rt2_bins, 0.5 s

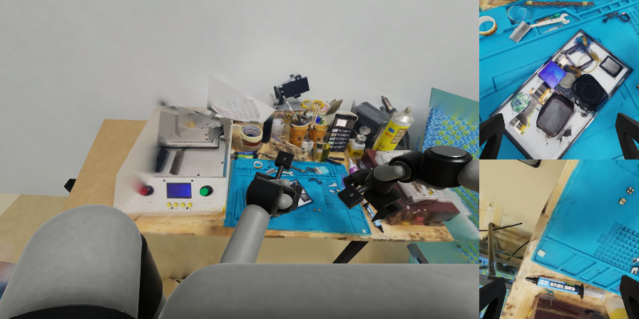R 396 -280 131, -1 1 -100, 91 41 0, 89. L 462 -54 115, 61 -29 -74, -42 -91 0, 89. Base. Camera 62 61 652, 70 1 -71, 0 -100 0

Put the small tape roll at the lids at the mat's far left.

0 128 128 128 128 128 128 3 128 128 128 128 128 128 3 148 127 130
